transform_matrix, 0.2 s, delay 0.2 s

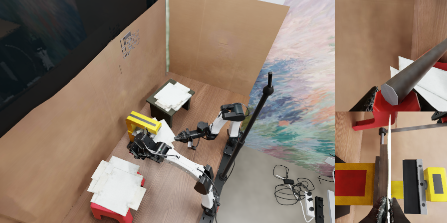R 354 -33 181, 76 65 0, 0 0 100, 2. L 513 218 336, 77 -3 -64, -64 1 -77, 29. Camera 106 617 1367, 26 -55 -79, -90 -43 0
right matrix: -0.645 0.000 0.764 0.354 0.764 0.000 0.645 -0.033 0.000 1.000 0.000 0.181; gripper: 0.002
left matrix: -0.029 -0.640 0.768 0.513 -1.000 0.010 -0.029 0.218 0.010 -0.768 -0.640 0.336; gripper: 0.029

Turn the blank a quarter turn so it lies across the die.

right matrix: -0.896 -0.003 0.443 0.353 0.443 0.008 0.896 -0.063 -0.006 1.000 -0.006 0.183; gripper: 0.000
left matrix: -0.028 -0.640 0.768 0.513 -1.000 0.011 -0.028 0.218 0.010 -0.769 -0.640 0.336; gripper: 0.028
